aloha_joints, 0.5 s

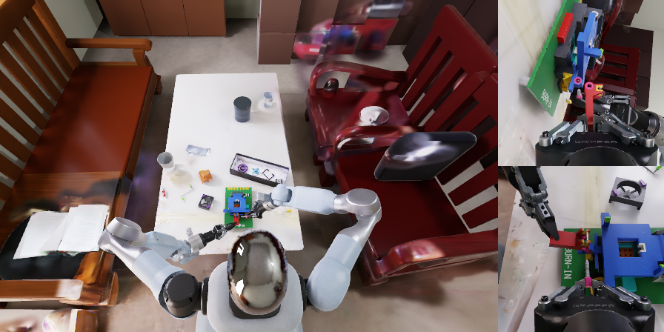R joints 29 51 -89 98 58 -25 -25, 421 -3 72, 1 50 -86, 100 -2 0, 11. L joints 167 38 -65 -98 -159 2 57, 372 65 93, 47 -88 -12, 23 -1 97, 10. Camera -90 32 1383, 53 -3 -85, -3 -100 2
[2.910, 0.660, -1.138, -1.707, -2.767, 0.040, 0.993, 0.09, 0.509, 0.898, -1.552, 1.715, 1.006, -0.428, -0.431, 0.11]

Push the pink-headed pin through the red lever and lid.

[2.915, 0.672, -1.139, -1.685, -2.766, 0.053, 1.000, 0.00, 0.505, 0.900, -1.550, 1.711, 1.006, -0.428, -0.430, 0.00]
